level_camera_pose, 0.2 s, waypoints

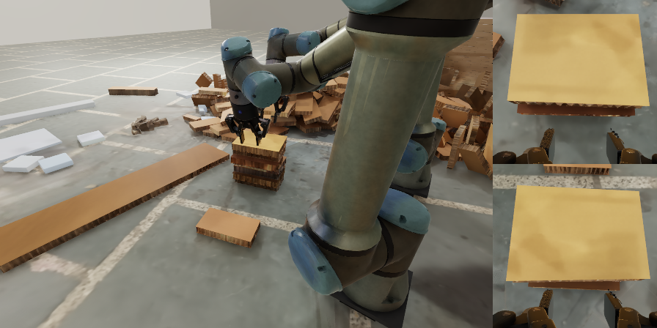R 85 371 967, -12 94 -32, -94 0 35, 50. L 12 371 774, 12 94 32, 94 -1 -35, 51. Camera 604, 0 51 86, 100 0 0
R521593492488594468406500535050 L503593444512594532594499465051

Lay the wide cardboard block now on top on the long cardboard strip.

R522596494488594468406500535050 L504596446512594532594500465050
